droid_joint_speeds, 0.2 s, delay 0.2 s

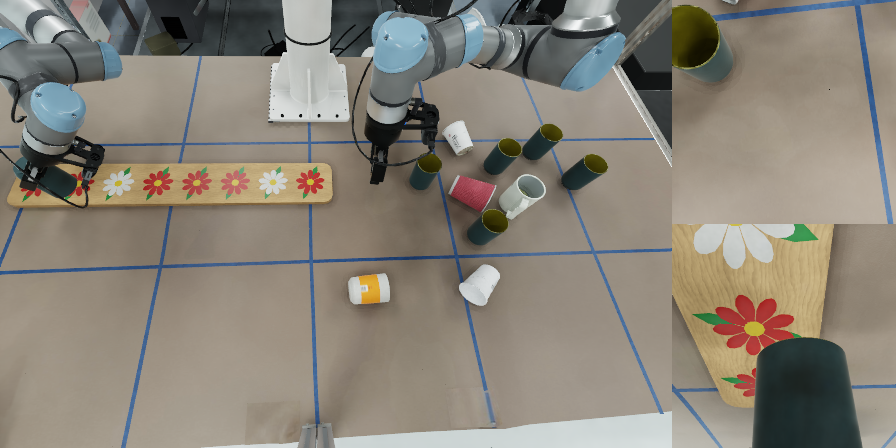R joints 45 -95 118 -114 91 -43, 390 -672 137, -1 -71 -71, 100 -3 2, 68. L joints -37 -129 -110 -72 -111 -145, 438 148 199, 6 2 -100, 99 -15 6, 88. Camera 856 3 810, -41 7 -91, 6 100 5

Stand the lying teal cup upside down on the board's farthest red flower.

[-0.01, -0.10, -0.02, 0.04, -0.07, 0.00, 0.69, 0.00, 0.00, 0.00, 0.00, 0.00, 0.00, 0.00]
